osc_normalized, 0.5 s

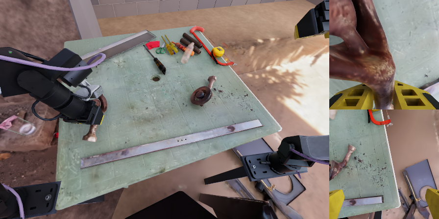R 271 -443 302, 47 0 -88, 1 -100 1, 94. L 201 195 64, 4 -22 -97, -26 -94 21, 19. Camera -35 17 481, 52 -12 -85, -14 -99 6

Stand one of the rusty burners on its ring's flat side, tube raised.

[0.000, 0.000, 0.000, 0.000, 0.000, 0.000, -1.00, 0.025, 0.042, 0.024, -0.469, 0.178, 0.235, 1.00]
